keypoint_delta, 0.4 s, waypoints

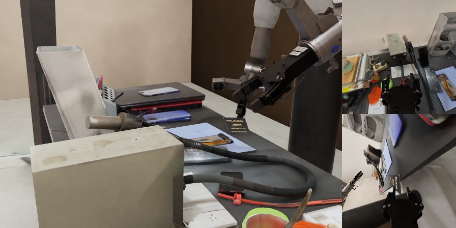R 234 378 1181, -37 44 -82, 8 90 44, 37. L 139 170 627, -80 57 -18, -21 2 98, 70. Camera 384, 0 30 95, 100 0 0

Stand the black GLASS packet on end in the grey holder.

R476499482542510490523499490
